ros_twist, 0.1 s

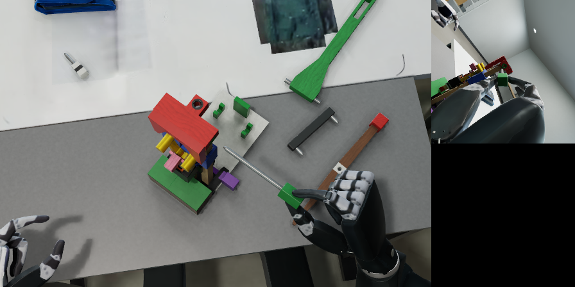R 309 -86 283, 50 85 12, 32 -31 89, 15, tips 19 95 171, 20 131 188, 2 93 123, -16 98 125, -34 101 121. L 318 249 157, 46 -88 -8, 77 35 53, 34, tips 11 89 170, 14 143 182, 20 94 118, 37 92 111, 53 94 119. Camera 182 26 1018, 27 -3 -96, -11 -99 0

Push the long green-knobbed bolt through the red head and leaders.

right_twist: {linear: {x: 0.018, y: 0.012, z: 0.011}, angular: {x: 0.03, y: -0.01, z: 0.01}}
right_gripper: {position: 0.000}
right_thumb: {thumb_x: 0.000, thumb_y: 0.000, thumb_z: 0.000}
right_index: {index_x: 0.000, index_y: 0.000, index_z: 0.000}
right_middle: {middle_x: 0.000, middle_y: 0.000, middle_z: 0.000}
right_ring: {ring_x: 0.000, ring_y: 0.000, ring_z: 0.000}
right_little: {little_x: 0.000, little_y: 0.000, little_z: 0.000}
left_twist: {linear: {x: 0.000, y: 0.000, z: 0.000}, angular: {x: 0.00, y: 0.00, z: 0.00}}
left_gripper: {position: 0.040}
left_thumb: {thumb_x: 0.000, thumb_y: 0.000, thumb_z: 0.000}
left_index: {index_x: 0.000, index_y: 0.000, index_z: 0.000}
left_middle: {middle_x: 0.000, middle_y: 0.000, middle_z: 0.000}
left_ring: {ring_x: 0.000, ring_y: 0.000, ring_z: 0.000}
left_little: {little_x: 0.000, little_y: 0.000, little_z: 0.000}
